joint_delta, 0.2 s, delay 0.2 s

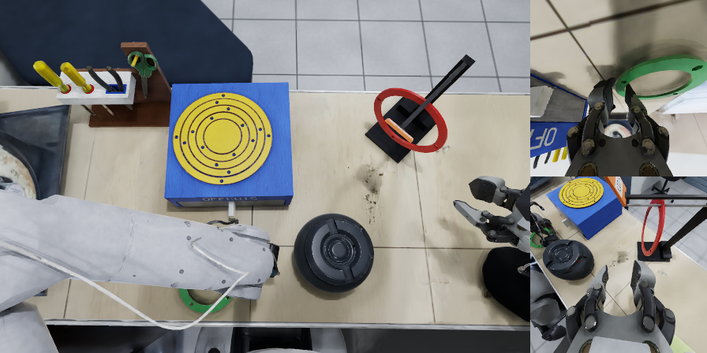R joints -106 -33 139 -127 5 -29 69, 360 -303 231, 60 63 -50, 73 -69 0, 41. L joints -38 -76 44 -123 -4 -3 -64, 260 156 20, 6 33 -94, -99 17 0, 15. Camera 240 37 753, 28 0 -96, 1 -100 0

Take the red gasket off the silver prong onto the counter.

R500500500500500500500499 L506498504502505502504520
